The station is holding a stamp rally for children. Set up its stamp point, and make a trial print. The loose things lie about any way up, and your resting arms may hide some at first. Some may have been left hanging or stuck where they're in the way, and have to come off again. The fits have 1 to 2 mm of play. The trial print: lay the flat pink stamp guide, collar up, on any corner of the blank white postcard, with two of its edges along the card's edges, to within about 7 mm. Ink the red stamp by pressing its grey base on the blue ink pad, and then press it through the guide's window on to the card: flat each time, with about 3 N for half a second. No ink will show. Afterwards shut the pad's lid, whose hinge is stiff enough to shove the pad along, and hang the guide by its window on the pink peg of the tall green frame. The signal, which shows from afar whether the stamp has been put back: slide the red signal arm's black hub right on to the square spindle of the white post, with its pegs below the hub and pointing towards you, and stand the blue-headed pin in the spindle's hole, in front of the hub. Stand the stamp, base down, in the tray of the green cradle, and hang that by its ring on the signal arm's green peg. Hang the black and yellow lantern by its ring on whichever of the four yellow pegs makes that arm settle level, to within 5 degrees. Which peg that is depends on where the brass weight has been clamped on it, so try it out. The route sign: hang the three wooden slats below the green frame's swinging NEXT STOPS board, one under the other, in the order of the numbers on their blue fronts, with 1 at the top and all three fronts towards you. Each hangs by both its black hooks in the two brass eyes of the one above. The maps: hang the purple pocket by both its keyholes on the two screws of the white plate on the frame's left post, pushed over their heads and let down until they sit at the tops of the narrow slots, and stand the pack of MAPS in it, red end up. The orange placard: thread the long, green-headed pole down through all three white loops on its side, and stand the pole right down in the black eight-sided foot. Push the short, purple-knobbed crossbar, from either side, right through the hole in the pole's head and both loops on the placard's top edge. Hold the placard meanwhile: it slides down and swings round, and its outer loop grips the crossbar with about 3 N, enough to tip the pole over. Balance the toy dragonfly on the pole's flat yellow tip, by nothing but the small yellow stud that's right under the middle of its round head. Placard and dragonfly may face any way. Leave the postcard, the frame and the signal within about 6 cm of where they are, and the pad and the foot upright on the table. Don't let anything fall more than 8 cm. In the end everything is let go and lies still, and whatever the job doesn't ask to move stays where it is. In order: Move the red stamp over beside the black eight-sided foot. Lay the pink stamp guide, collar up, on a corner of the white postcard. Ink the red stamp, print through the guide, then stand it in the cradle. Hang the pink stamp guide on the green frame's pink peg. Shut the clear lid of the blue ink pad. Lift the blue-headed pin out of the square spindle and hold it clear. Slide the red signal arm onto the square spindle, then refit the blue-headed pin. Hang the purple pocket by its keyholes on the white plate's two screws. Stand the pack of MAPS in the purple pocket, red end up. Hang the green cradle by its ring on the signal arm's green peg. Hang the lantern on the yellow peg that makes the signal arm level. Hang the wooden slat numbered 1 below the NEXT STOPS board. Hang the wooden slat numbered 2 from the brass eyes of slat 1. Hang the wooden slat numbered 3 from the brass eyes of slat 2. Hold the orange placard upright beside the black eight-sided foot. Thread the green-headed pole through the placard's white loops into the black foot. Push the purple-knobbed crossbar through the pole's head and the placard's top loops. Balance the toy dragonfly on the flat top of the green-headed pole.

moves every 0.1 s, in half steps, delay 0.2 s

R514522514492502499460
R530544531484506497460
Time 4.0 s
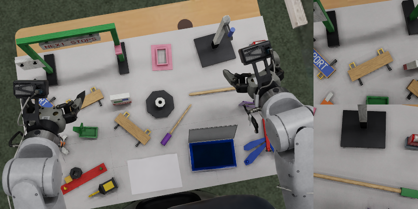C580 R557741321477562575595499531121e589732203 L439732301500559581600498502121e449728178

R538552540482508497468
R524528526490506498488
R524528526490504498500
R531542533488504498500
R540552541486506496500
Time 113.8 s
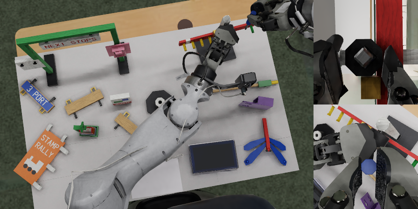C580 R554719341438574525563528572012e628676254 L549744341549499587500600501033e468709235

L500500500502500488490
L500502500501498492518
L500502500500498498518
L500500500500500500515
hold
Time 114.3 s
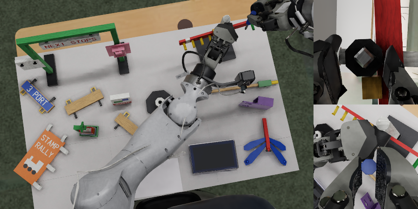C580 R554719341438574525563528572012e628676254 L548744343549496587505600502041e471709235

hold
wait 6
L493502491
L488502484
L480508475
L476508472
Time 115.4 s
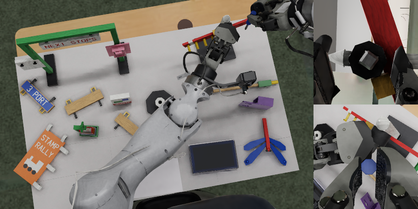C580 R554719341438574525563528572012e628676254 L549743341549496587505600502050e469709234

L483506479
L484506483500500500516
L485504481500500500516
L484508483500498502510
L486506488
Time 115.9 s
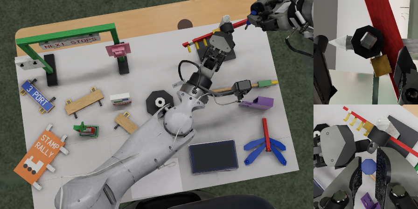C580 R554719341438574525563528572012e628676254 L546743336549495587506600502056e462713232

L488506488
L486506488
L488506488
L489506490
L490506496
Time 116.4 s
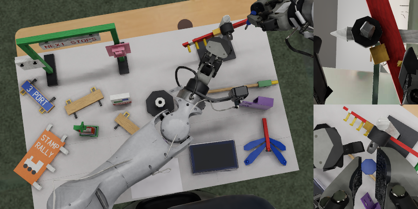C580 R554719341438574525563528572012e628676254 L543744333549495587505600502066e457715230

L492506499
L494506501
L494506501
L494504501
L494504499
L496504499
hold
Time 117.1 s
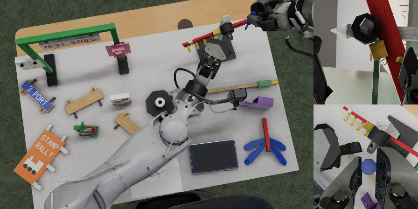C580 R554719341438574525563528572012e628676254 L542744332549496587505600502066e456715229

hold
hold
R492508499507490495490 L500500500500500500540
R486516498514480490490 L500500500500500500540
R477522494514474486490 L500500500500500500537
R471524493514474486490 L500500500500500500517
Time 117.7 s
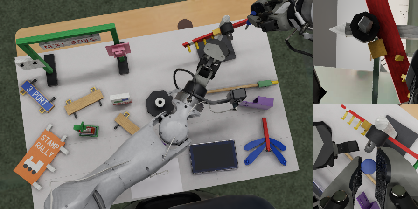C580 R555719341439575526562526574012e628676254 L542744331549496587505600502079e455715229

R468526495516474488490 L500500500500500500507
R471528493514476488490
R479520493507486493490
R481516495507486495490
R484516497509484493490
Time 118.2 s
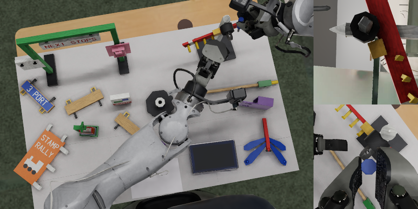C580 R549726340443579523545507589012e625677257 L542744331549496587505600502115e455715229

R483516495507486493490
R486512496505490495490
R488512496507490495490
R486512496507488493490
R486512496507486493490
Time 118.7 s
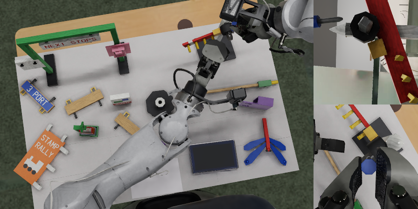C580 R546729339445580522535498594012e623678258 L542744331549496587505600502115e455715229

R486510496507486493490
R490506498505492497490
R492502499
hold
hold
